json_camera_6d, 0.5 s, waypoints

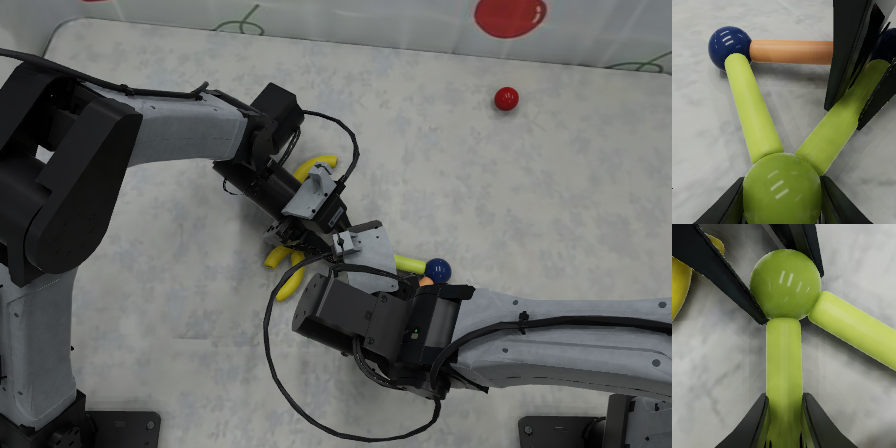R 34 87 668, -15 -14 98, 95 -28 11, 17. L 10 30 700, 74 63 24, -54 77 -34, 34. Camera 678, -1 -41 -91
{"right": {"position": [0.034, 0.087, 0.668], "rotation": [-0.258, -0.950, -0.177, 0.954, -0.279, 0.109], "gripper": 0.017}, "left": {"position": [0.010, 0.030, 0.700], "rotation": [0.395, -0.126, -0.910, -0.540, 0.770, -0.341], "gripper": 0.034}}

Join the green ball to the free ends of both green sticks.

{"right": {"position": [0.032, 0.086, 0.669], "rotation": [-0.251, -0.950, -0.185, 0.957, -0.272, 0.103], "gripper": 0.001}, "left": {"position": [0.008, 0.023, 0.703], "rotation": [0.394, -0.128, -0.910, -0.543, 0.767, -0.343], "gripper": 0.023}}
